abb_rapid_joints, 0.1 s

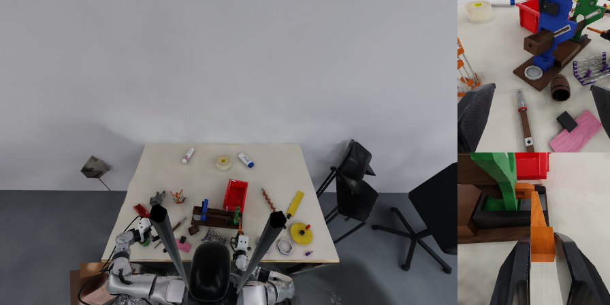R joints -27 -48 68 -25 50 -16 -67, 272 -97 42, 94 1 -34, -3 -99 -11, 16. L joints -18 106 -54 18 -104 -35 -71, 254 275 167, 58 -75 -33, -79 -61 1, 81. Camera -49 -47 1061, 65 3 -76, 6 -100 1
T_ROB_R: MoveAbsJ [-27.2,-48.0,67.8,-24.7,50.2,-16.3,-66.8], vmax, fine, tool0;
T_ROB_R: g_MoveTo 15.6;
T_ROB_L: MoveAbsJ [-17.9,106.3,-53.6,17.9,-104.1,-35.3,-70.7], vmax, fine, tool0;
T_ROB_L: g_MoveTo 81.4;

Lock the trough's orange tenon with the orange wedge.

T_ROB_R: MoveAbsJ [-27.7,-44.9,68.1,-22.4,49.6,-15.9,-67.7], vmax, fine, tool0;
T_ROB_R: g_MoveTo 0.0;
T_ROB_L: MoveAbsJ [-17.9,106.3,-53.6,17.8,-104.2,-35.3,-70.7], vmax, fine, tool0;
T_ROB_L: g_MoveTo 82.4;
